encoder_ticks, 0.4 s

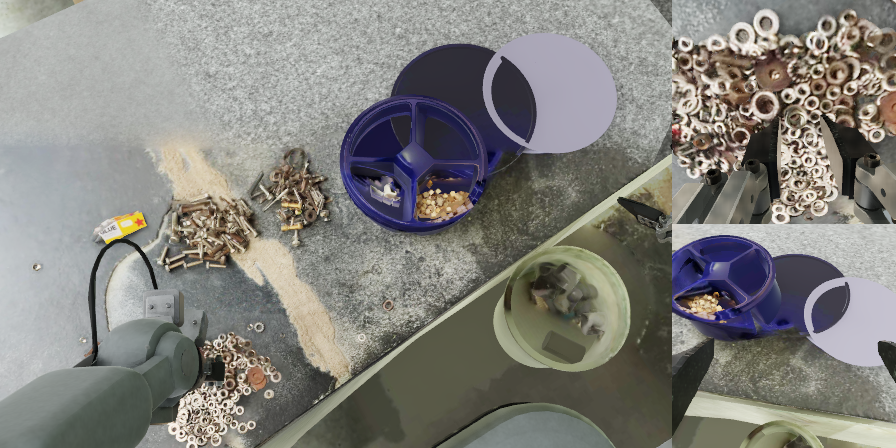R joints -115 79 73 135 18 -31 -41, 295 -331 245, 77 20 -60, 25 -97 0, 100. L joints -33 -48 120 -97 -117 26 -16, 368 272 23, -1 -1 -100, -46 -89 1, 25. Camera 217 141 1009, 25 -14 -96, -48 -88 0
736,2941,2879,3579,2254,1698,1585,100,1674,1497,3413,939,716,2344,1863,25

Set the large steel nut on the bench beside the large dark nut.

736,2941,2879,3579,2254,1698,1585,100,1673,1478,3434,948,715,2328,1874,0
